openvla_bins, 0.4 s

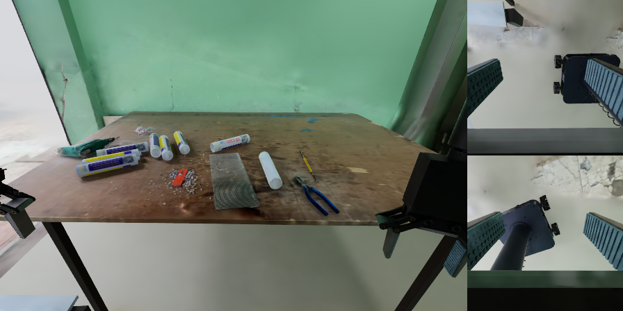R 338 199 375, -3 94 35, 92 16 -35, 84. L -431 149 380, 2 89 46, 100 -2 -1, 84. Base. Head 0 26. Camera 443, -1 -89 -46

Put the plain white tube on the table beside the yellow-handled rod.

128 128 128 128 128 128 255 128 128 128 128 128 128 255 144 124 133 128 128
